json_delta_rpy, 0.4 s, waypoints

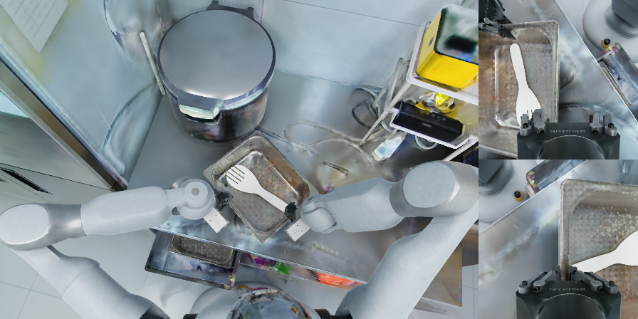R 338 -144 656, 21 16 -96, 76 59 27, 12. L 355 75 743, 19 -22 -96, -61 73 -29, 64. Camera 65 41 1821, 39 -2 -92, -3 -100 1

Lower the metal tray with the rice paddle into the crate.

{"right": {"position": {"x": -1.9, "y": 4.5, "z": -0.7}, "rotation": {"roll": -0.2, "pitch": 0.2, "yaw": 1.1}, "grip": 0.00}, "left": {"position": {"x": 3.8, "y": -8.2, "z": 0.0}, "rotation": {"roll": 0.0, "pitch": 0.0, "yaw": -0.5}}}
